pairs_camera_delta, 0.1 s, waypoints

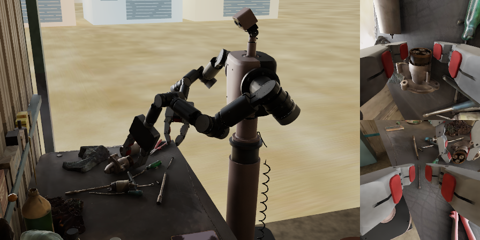R -38 116 1915, -18 80 -58, -98 -8 20, 30. L -239 198 1852, -37 67 64, 60 70 -38, 55. Base. Camera 856, 0 -94 -34

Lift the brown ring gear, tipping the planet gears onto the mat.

R: position x=+0 y=+0 z=+0 rotation rx=+0.4 ry=-0.3 rz=+0.2 grip=+2 | L: position x=+0 y=+0 z=+0 rotation rx=-0.2 ry=-0.3 rz=-0.1 grip=-8 | base forward=+0 left=+0 turn_left=+0.1
